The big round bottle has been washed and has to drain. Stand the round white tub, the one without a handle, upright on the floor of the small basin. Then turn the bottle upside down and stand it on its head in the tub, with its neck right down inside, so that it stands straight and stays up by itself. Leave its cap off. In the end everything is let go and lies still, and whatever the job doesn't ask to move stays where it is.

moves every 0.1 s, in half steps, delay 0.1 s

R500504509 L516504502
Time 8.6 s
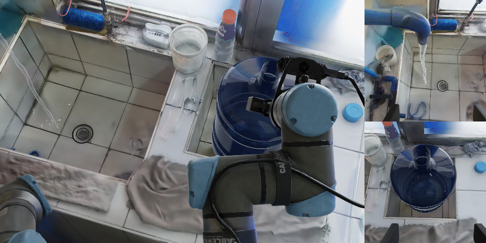C564 R552713358510589545597501476087 L376713402511588546597500477088

R500508520 L532506503
R502516543496500502500 L573514507
R502522558494500501500 L599522511
R500528574488500503500 L634530515497494499500
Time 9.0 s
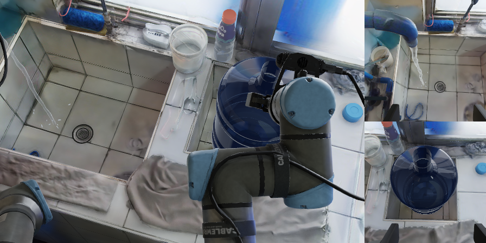C564 R552715362510589544597501476087 L384715403511588547597500477088

R498530580486500504500 L643532518495490498500
R500532585485500505500 L656536521489476494460
R502534584484500503500 L653538524483468492460
R505538581484500503500 L652542531481458491460
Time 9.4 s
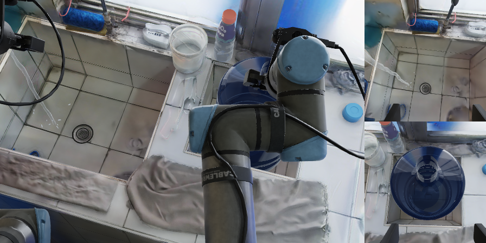C564 R552720377508593536597501476087 L410721406509590543599497486078

R507540580482500504500 L647546536479456492473
R510544577483502505500 L643552542479454492488
R511544578482502504500 L641556547478454490500
R511546569486500504500 L635564554478456490500
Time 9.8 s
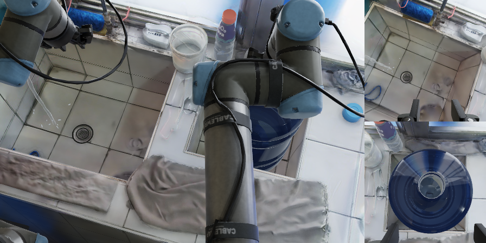C564 R554728391506596526597500475087 L437730412503594533599491515042

R513542564490500502500 L631566560478454490500
R510532543 L624574568476454491500
R508522534 L621576571478454490500
R503510516 L618580575478456490500
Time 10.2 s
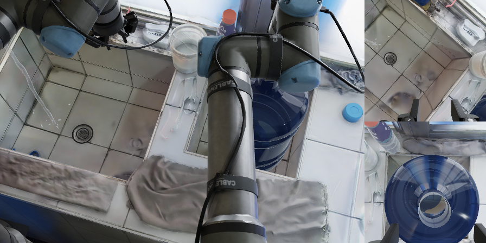C564 R556735401505598520597500475087 L460742423502598520589490543042

R501504508 L618580575478456490500
L612586575481462491500
L607592575483466492500
L591592567489480496500
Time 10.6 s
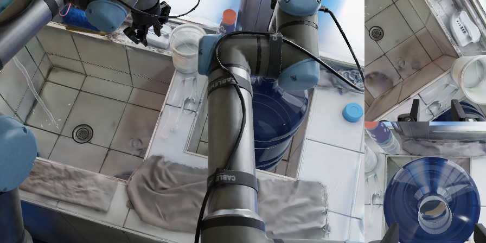C564 R556736403505598520597500475087 L481757437504600508575492566042

L580586563495488498500
L554566544
L541548532
L517522514
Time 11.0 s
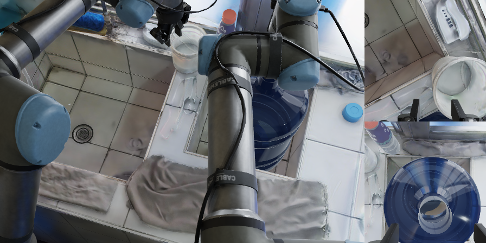C564 R556736403505598520597500475087 L494771447505600505569493572042

L508510508
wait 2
R502508504498500501500 L500512500
R502518505496500500500 L502522499
R503542507482500504500 L501550497
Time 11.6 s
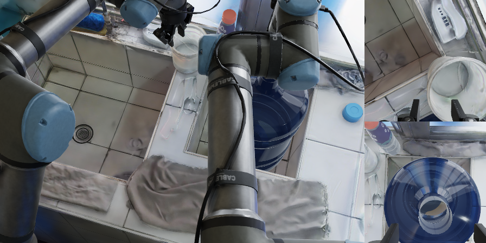C564 R556736403505598520597500475087 L495773448505600505569493572042

R504560505470500507500 L500568496
R503572503469500509500 L500582496
R502572499475500507500 L501582497
R501556497485500505500 L502564499
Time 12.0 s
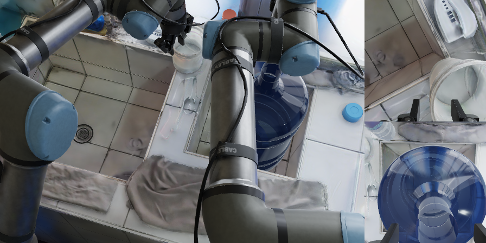C564 R556746404501600505597500475087 L495785448505600505569493572042

R501542497492500501500 L500546500
R502520499498500501460 L500520500500500500460
R500512500500500500460 L500510500500500500460
R500502500500500500460 L500502500500500500460
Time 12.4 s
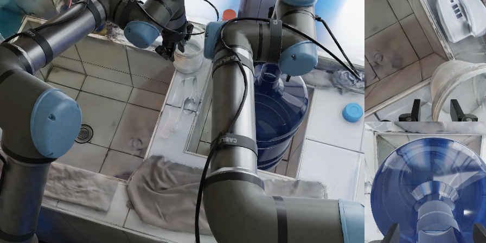C564 R556753404500600500597500475078 L495792448505600505569493572032

R499502498500500500460 L500502500500500500476
R501502497497500499460 L500502500500500500492
R501504497497500499460 L500502500500500500492
R499504498497498499460 L500502500500500500492
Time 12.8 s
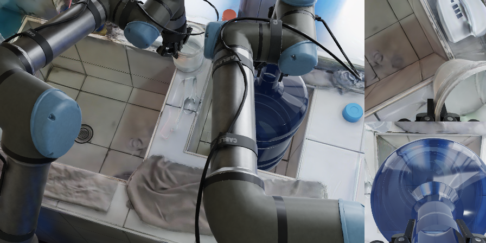C564 R556753404500600500597500474051 L495792448505600505569493572008

R500504500500498500460
R500488500 L500488500
R499476498 L500474500
R499462498 L500462500
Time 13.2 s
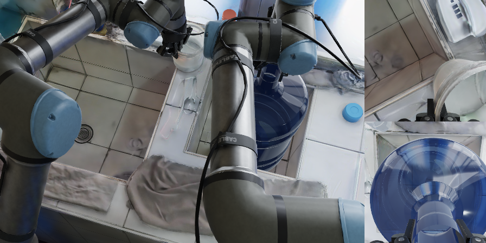C564 R556752404500600500597500475051 L495792448505600505569493572008

R500458500 L501454502
R501470502 L501468502
R500486500 L500482500
L500492500
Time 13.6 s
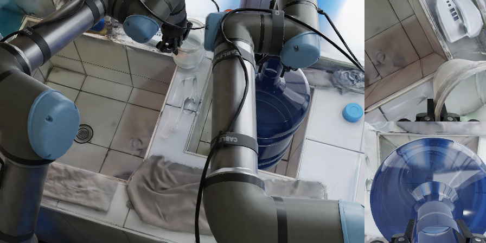C564 R556747404500600499597500475051 L495787448505600505569493572008

L501492502
L501492502
L501492502
L500494500
hold
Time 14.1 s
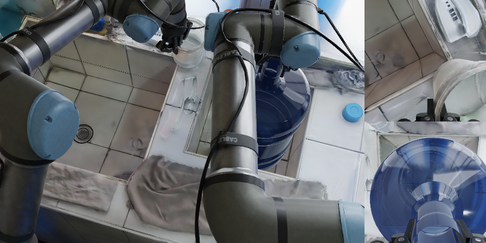C564 R556747404500600499597500475051 L495786448505600505569493572008

hold
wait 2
R500488500
R500476500
R500446500
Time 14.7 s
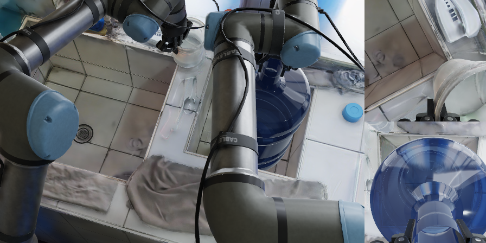C564 R556745404500600500597500475051 L495786448505600505569493572008

R500428500
R498396501
R498380501
R496362502 L500500489
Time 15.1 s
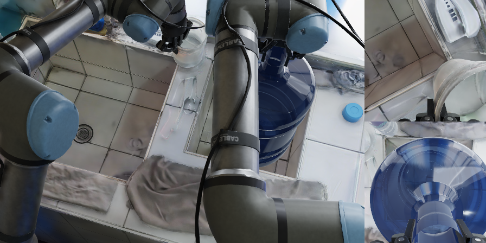C564 R556731404500600500597500475051 L495786448505600505569493572008

R496360502 L499500478
R491362484 L500502450
R487368466 L501502434
R474404422 L506502410498514501492
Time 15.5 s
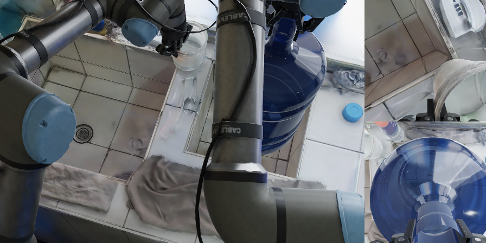C564 R555705402500600500597500475051 L495785442505600505569493572008

R468432392 L513500400500526500492
R461476362 L533502400500554500492
R462490359 L549502413500572500492
R461502358 L577502436500586500492
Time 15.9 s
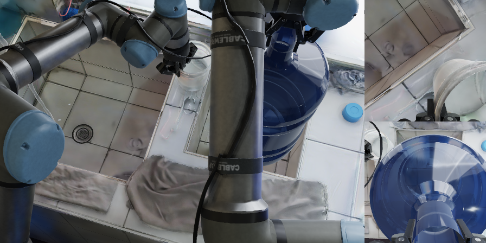C564 R550693383500600500597500475051 L499785425506600504583493555008

R461500362 L590504452500584500492
R460502360 L610506467500584500492
R459502358 L614508471498584501492
R464508369 L623518467498570501492
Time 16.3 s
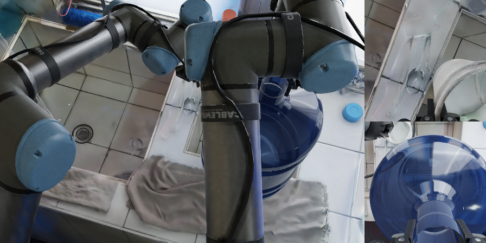C564 R543693357500600500597500475051 L515785417507600501600493505008

R467510381 L626534460498554501492
R477528418 L610574456500526500492
R485542446 L587606459500510500492
R495544478 L547638473
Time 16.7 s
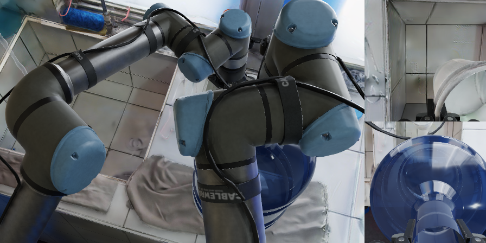C564 R538696338500600500597500475051 L537792411507600499597492475008

R496534491 L524648485
R498516501 L503650497
R498510501 L499648498
L497628497
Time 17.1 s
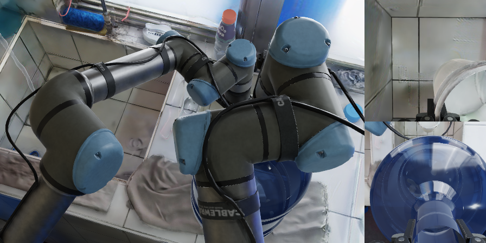C564 R537701335500600500597500475051 L541817408508600499597492476008

L497612497
L497584499
L497568499
L497548499
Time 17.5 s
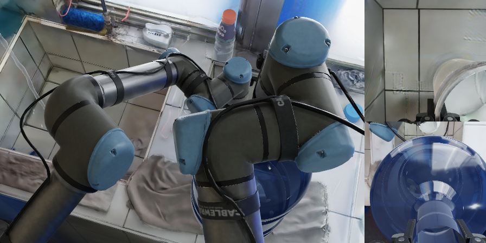C564 R537701335500600500597500475051 L541834408507600499597492476008

L497538497
L497524497
L497516497
L497510499
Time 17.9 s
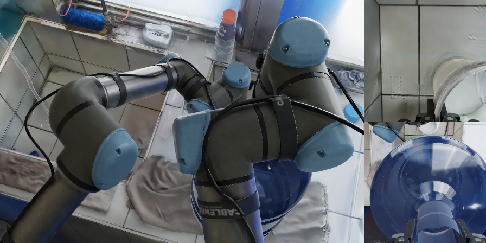C564 R537701336500600500597500475051 L541839408507600499597492476008

L497508499
L499506498
hold
hold
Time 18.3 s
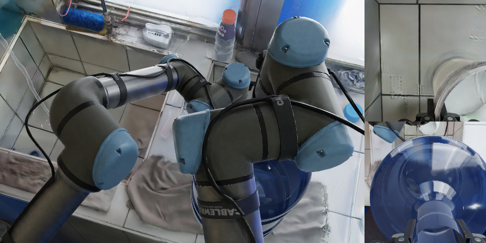C564 R537701336500600500597500475051 L541840408507600498597493476008

hold
hold
R500500500500500500532 L500500500500500500525
R500498500500500500532 L500498500500500500525
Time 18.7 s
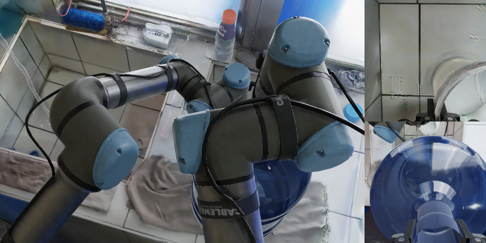C564 R537701336500600500597500475051 L541840408507600498597493476008

R500500500500500500532 L500500500500500500525
R500500500500500500524 L500500500500500500513
R500500500500500500512
hold
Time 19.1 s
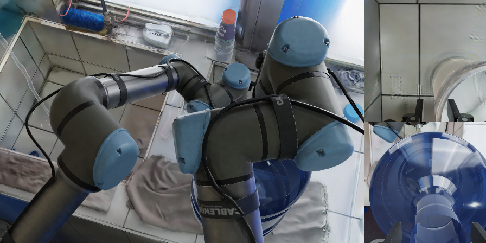C564 R537701336500600500597500475083 L541840408507600498597493476033

R500484500 L500482500
R500468500 L500462500
R516434497 L501424502
R534414492 L503398503
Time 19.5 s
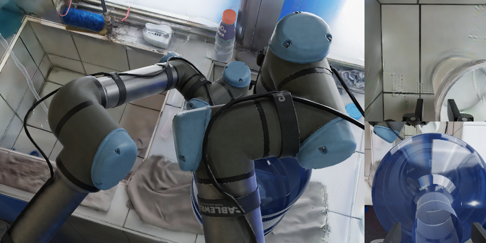C564 R537698336500600500597500475083 L541837408507600498597493476033

R579428481503502512500 L504370505500500500540
R612462470505500522500 L503362503500500500540
R635504464512502547500 L481364495492502501540
R632518468517500564500 L458376488482502504540
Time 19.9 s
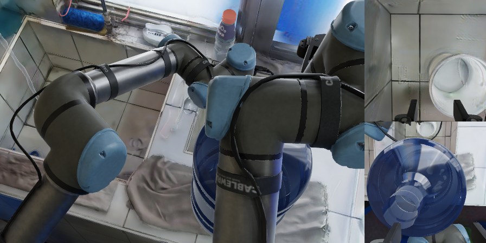C564 R552687332491600502596510475083 L541816408506600497597493476054

R622552470522502580477 L416410474462500504528
R611572473523500582477 L392436464451498502515
R576606480523500582478 L375456450438496499500
R555622487522500584493 L378452447437492495500
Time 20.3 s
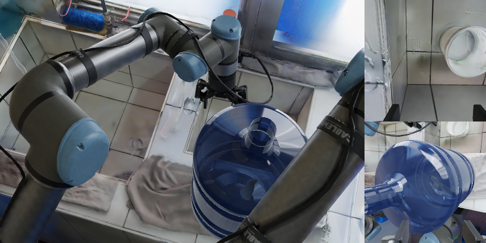C564 R573697327446583514580556479063 L526801403504596474597490478088

R521636493522500584500 L387442438432486489500
R508636499522500584500 L395432435432480484500
R492638501521500583500 L420416424431472478500
R493638503521500583500 L439406416433464477500
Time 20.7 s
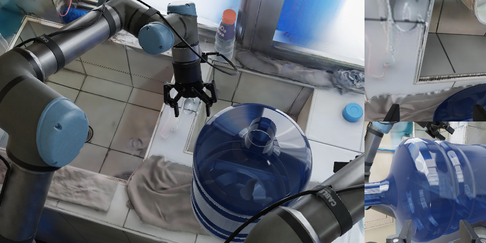C564 R577721325412542522541591490060 L506791391514576437597477494088

R490640502516500567500 L472398407436456474500
R492642501514502551500 L489396406438450473500
R492634501507502525500 L513400407443444475500
R493624503503500512500 L522408407446440478500
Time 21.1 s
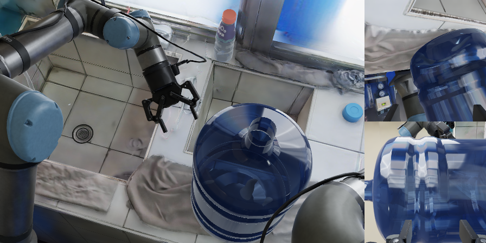C564 R575746326403502525502600499060 L500773374545541421589467532088

R495590502 L531426406449436483500
R496564502 L532440405450434487500
R497528499 L522466412453432492500
R499514498 L509482417455430496500
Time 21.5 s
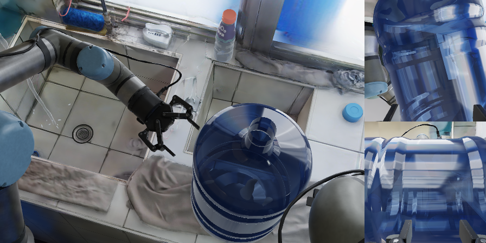C564 R574762326403500524500600500060 L506761357577511437564476573088

L491504436461438502500
L483514453469448503500
L482518473482466504500
L485514480487476501500
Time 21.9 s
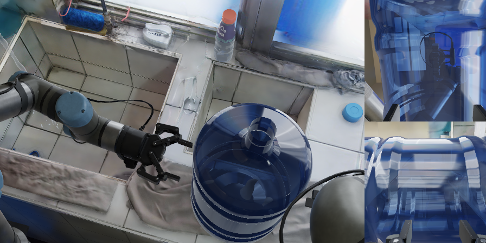C564 R574762326403500524500600500060 L504761346595501468532497595088

L493506494496490502500
L497502497
hold
hold
